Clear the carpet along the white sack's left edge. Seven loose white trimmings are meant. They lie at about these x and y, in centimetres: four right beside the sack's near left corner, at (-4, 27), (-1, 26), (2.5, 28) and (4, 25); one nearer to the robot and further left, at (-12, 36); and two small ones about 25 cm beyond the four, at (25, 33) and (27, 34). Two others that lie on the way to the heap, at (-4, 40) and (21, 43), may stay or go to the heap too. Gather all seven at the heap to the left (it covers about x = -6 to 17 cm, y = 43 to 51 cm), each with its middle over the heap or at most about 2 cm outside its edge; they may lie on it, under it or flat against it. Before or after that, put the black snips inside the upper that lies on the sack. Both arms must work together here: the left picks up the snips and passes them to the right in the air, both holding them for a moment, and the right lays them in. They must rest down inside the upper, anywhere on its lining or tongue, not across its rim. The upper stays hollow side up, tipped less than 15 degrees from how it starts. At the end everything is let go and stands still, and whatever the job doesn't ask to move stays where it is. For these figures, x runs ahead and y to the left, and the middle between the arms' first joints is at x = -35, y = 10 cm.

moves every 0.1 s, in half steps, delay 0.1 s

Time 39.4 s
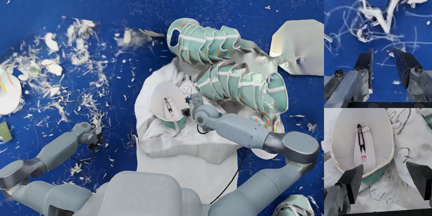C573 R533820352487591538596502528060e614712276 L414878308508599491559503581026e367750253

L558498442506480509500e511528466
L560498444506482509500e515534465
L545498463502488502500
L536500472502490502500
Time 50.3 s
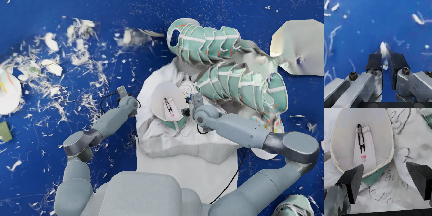C573 R533820352487591538596502528060e614712276 L441878387479587544593504537008e414769285

L452498453500518500493
L454502453500518500493
L450502453500518500493
L448502452500518500493
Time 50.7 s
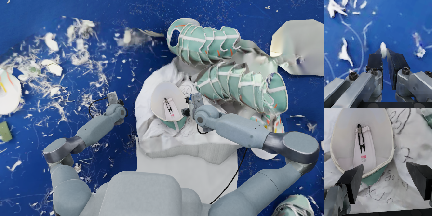C573 R533820352487591538596502528060e614712276 L430877379484587546597504525008e396767277

L448502452500518500493
L448502452498518500493
L446502452498518500493e444476456
L446502452500518500493e448476456
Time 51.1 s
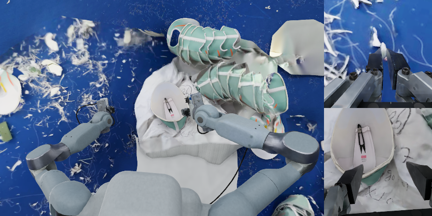C573 R533820352487591538596502528060e614712276 L420877370491587548599504511008e383761270

L448504454498514500493
L465502471498508500493
L476502479500506500493
L476504477
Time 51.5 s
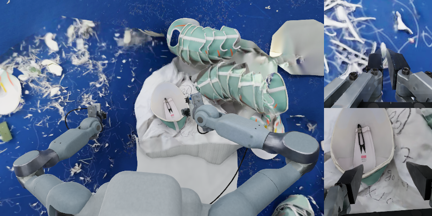C573 R533820352487591538596502528060e614712276 L411878363495587548600504502008e375757264

L470508474500504500493
L476506479
L481504485
L484504488500502500493
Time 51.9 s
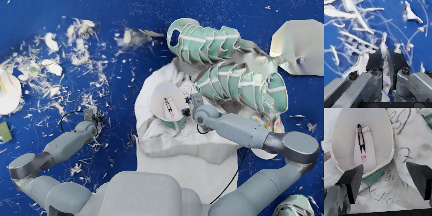C573 R533820352487591538596502528060e614712276 L407879359497587549600504500008e373755261

L486504490
L482504489
L482504489
L482506491
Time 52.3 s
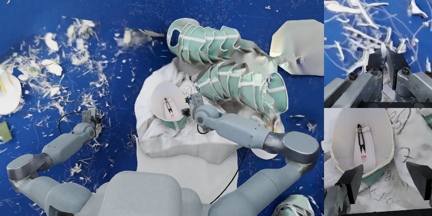C573 R533820352487591538596502528060e614712276 L405880357498587549600503499008e372754260

L489504494
L491502495
L493500497
L494500499
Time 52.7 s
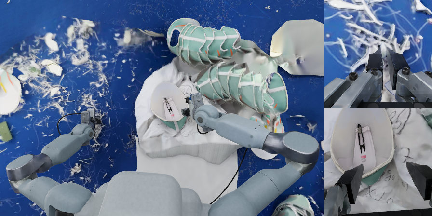C573 R533820352487591538596502528060e614712276 L404880356498587549600503499008e371754260

L494498499
L494498499
L494498499
L496500499
L496500499
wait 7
L500496500500500502518
L500494500500500502518
L513492508500502500514
L523490515
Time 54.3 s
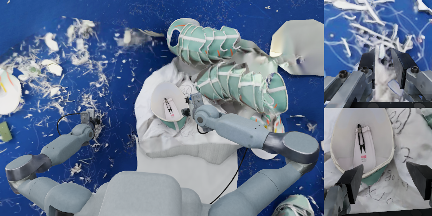C573 R533820352487591538596502528060e614712276 L403880356497587549600504499022e371753260

L541484528498504498500
L560484535498508498500
L565488542498512498500
L563498539496514499500
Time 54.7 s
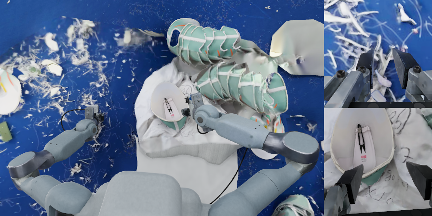C573 R533820352487591538596502528060e614712276 L411877361499588547600504495024e373754263

L557498540496516501500
L557498540494516501500
L559500539494516501500
L559498541496516501500e538514536
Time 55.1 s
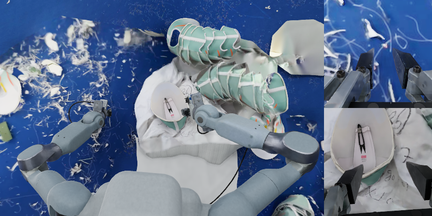C573 R533820352487591538596502528060e614712276 L423878368503590543598504483024e379757271

L557500540496516501500
L557500540494514501500
L555498540494514501500
L555498538496516501500
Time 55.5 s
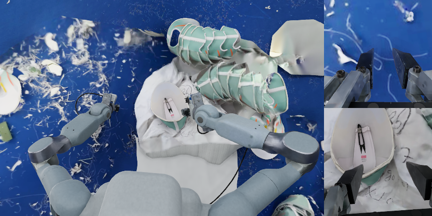C573 R533820352487591538596502528060e614712276 L434878375508592539596504471024e387759278

L530498526498510500500
L525502520498506500500
L525506520496508501500
L534502521496508501500e530488538
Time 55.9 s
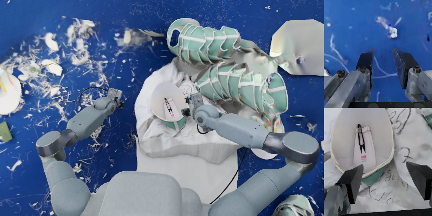C573 R533820352487591538596502528060e614712276 L441878380510593536593504464024e393759284

L517500516e517484530
L506506513
L507514509
L509512509500502498500
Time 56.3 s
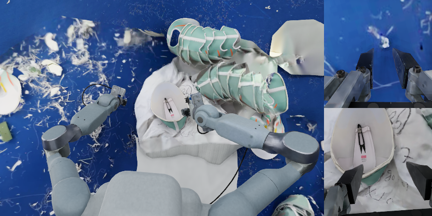C573 R533820352487591538596502528060e614712276 L444880382510593534592504462024e398758289

L509508509
L502508510
L507510507
L507512507e519496515
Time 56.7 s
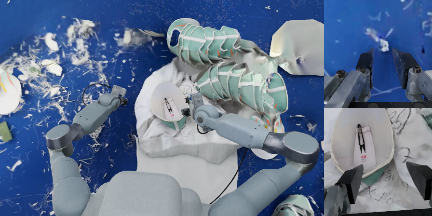C573 R533820352487591538596502528060e614712276 L445882383511593534592503461024e401758290

L505508507e515492516
L503502506
L505498503
L506498501
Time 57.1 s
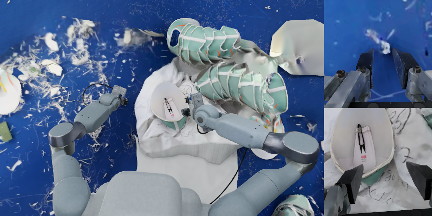C573 R533820352487591538596502528060e614712276 L445884384511593534592503461024e403758292

L508498501
L506498501
L507498503
L507498503
L506498501
L508498501
L508498501
L506498501
L506498501
L504498501
L504498501
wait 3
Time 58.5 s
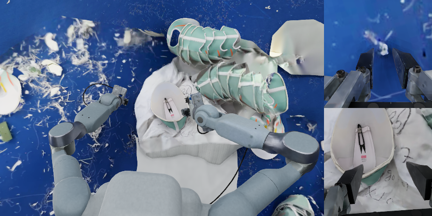C573 R533820352487591538596502528060e614712276 L446883384511593534592503461024e403758292

hold
hold
L500500500500500500476
L500500500500500500476
L500500500500500500487
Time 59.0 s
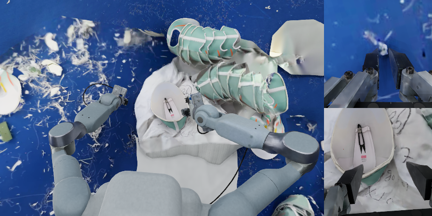C573 R533820352487591538596502528060e614712276 L446883384511593534592503461012e403758292

L500500500500500500492
L500500500500500500492
L500500500500500500492
L496486499
L493470495
L471466482500494500492
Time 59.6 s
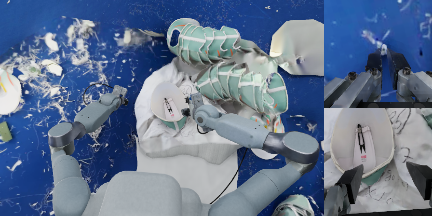C573 R533820352487591538596502528060e614712276 L446882384511593534592503461009e401757292

L457470468500490500492
L450488455500488500492
L452498451500488500492
L449502449500488500492
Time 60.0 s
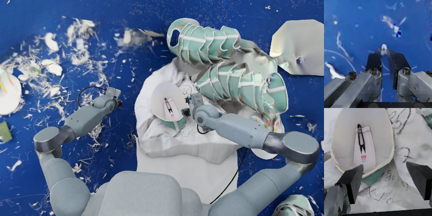C573 R533820352487591538596502528060e614712276 L437877378508593535595504468009e390754286

L444502450500486498492
L444502450500486498492e457482468
L444504452500486500492e461482470
L444504452498486502492
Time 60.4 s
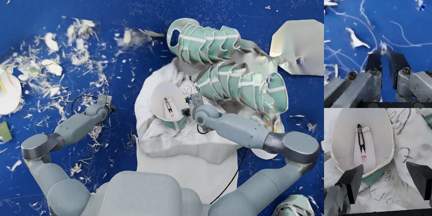C573 R533820352487591538596502528060e614712276 L425877368505593536598503478009e381752279

L445504448498486500492
L444502452500486500492
L444502454500486500492
L467502469500492500492
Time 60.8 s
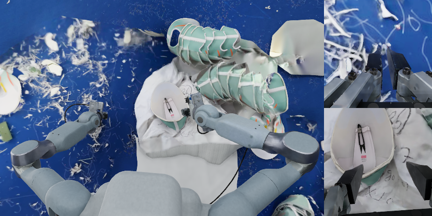C573 R533820352487591538596502528060e614712276 L414878359501593536599503489009e374749272

L472504476500496500492
L472504478500496500492
L466506477
L475506482500496500492
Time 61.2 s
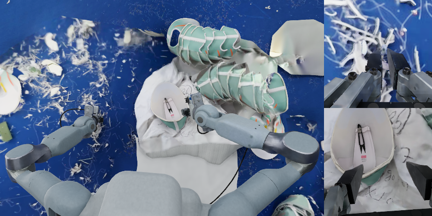C573 R533820352487591538596502528060e614712276 L408878354500593536600503492009e371747268

L483504484
L484504486
L484504490
L484506490
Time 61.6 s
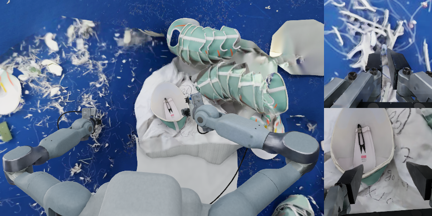C573 R533820352487591538596502528060e614712276 L406879352500593536600503494009e369747267

L482506489
L480506489e496504485
L482504491e496504486
L489502494
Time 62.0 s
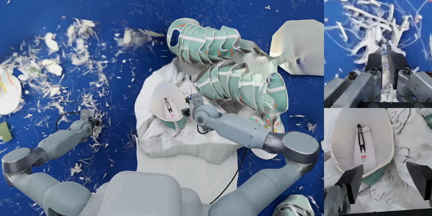C573 R533820352487591538596502528060e614712276 L404880350500593536600503493009e369747265

L492500499
L494500501
L494500501
L494500501
L494500501
L496500499
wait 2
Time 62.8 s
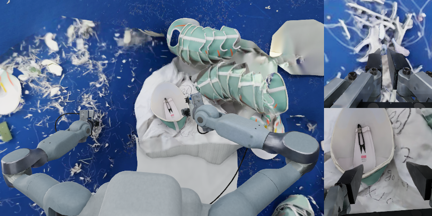C573 R533820352487591538596502528060e614712276 L403880349499593536600503494009e369747265

L498496500500498500540
L498494500500498500540
L499480496500500500535
L501466492500500500515
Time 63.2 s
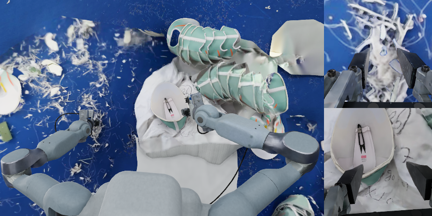C573 R533820352487591538596502528060e614712276 L403879349499593536600503494041e368746264

L501452492
L505446491
L505442493
L507444493
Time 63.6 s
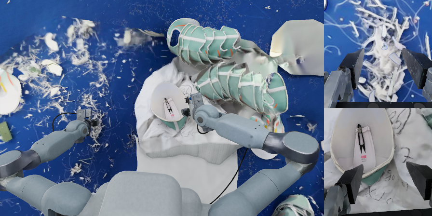C573 R533820352487591538596502528060e614712276 L402870347499593536600503495050e364740261

L507450493
L505454493
L504472497
L504490501
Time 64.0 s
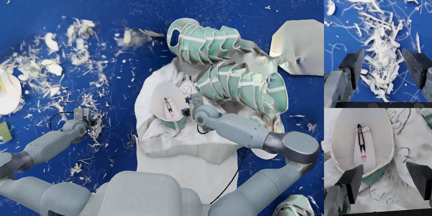C573 R533820352487591538596502528060e614712276 L402861346499593536600503495050e360734259

L504500499
hold
hold
hold
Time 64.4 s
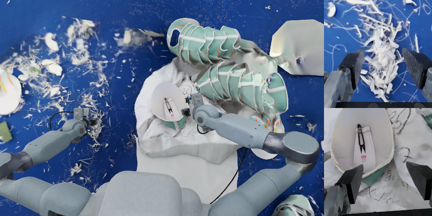C573 R533820352487591538596502528060e614712276 L402860346499593536600503495050e360734259

hold
hold
hold
hold
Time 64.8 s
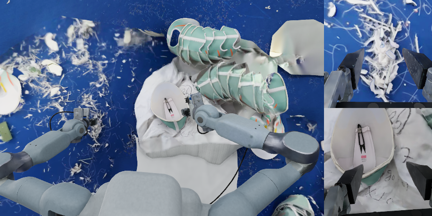C573 R533820352487591538596502528060e614712276 L402860346499593536600503495050e360734259

hold
hold
hold
hold
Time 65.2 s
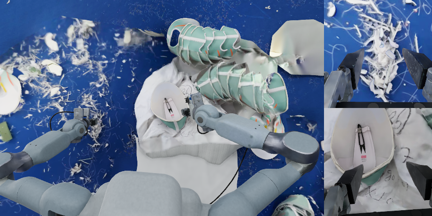C573 R533820352487591538596502528060e614712276 L402860346499593536600503495050e360734259

done
